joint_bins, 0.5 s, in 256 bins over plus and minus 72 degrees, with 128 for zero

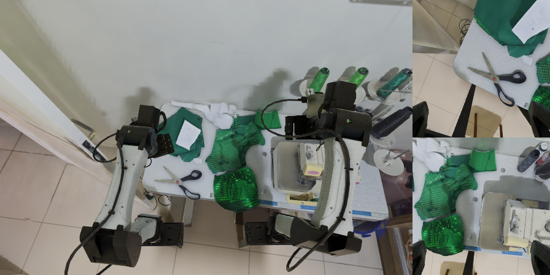R joints -14 77 99 -84 -5 -12, 273 -270 420, 47 -2 -88, 0 -100 2, 98. L joints -6 72 71 -74 -8 -24, 249 215 307, 27 11 -96, 32 -95 -2, 98. Camera -81 30 1048, 46 0 -89, -1 -100 0

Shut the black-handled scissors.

128 128 128 128 128 128 255 112 149 96 158 135 62 242
